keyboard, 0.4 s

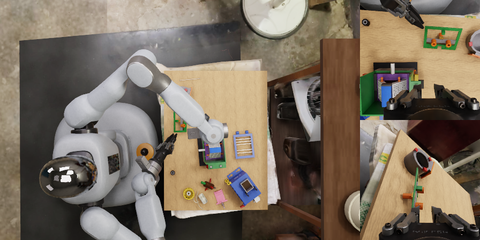R 17 1882 -57, 48 52 71, 69 -72 7, 21. L 155 1750 -32, 0 100 0, -9 0 100, 23. Camera 1992, 2 100 1, 100 -2 0

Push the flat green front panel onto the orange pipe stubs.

R> a10 f6 w7 i1 e1 l1 x1
